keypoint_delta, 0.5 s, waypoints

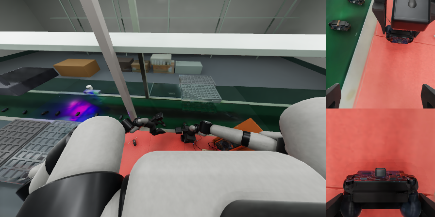R 163 658 319, -26 97 0, 2 0 100, 64. L 0 548 344, 82 57 8, 10 -1 -100, 71. Base. Camera 695, 0 72 69, 100 0 0

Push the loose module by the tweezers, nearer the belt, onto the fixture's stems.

R492509499527505543526504462 L500500500500501495499501504 B500500501
